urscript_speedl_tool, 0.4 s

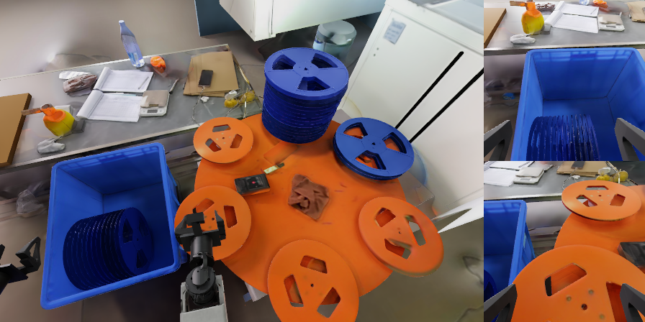R -118 647 232, -18 37 91, 98 1 19, 89. L -604 628 143, -19 35 92, 98 0 21, 89. Base. Camera 812, 1 83 56, 100 -1 0

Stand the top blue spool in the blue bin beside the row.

speedl(in_tool([0.000, 0.000, 0.000, 0.00, 0.00, 0.00]), a=5) # right
rq_move(2) # right
speedl(in_tool([0.000, 0.000, 0.000, 0.00, 0.00, 0.00]), a=5) # left
rq_move(2) # left
set_base([0.047, 0.012, 0.049])
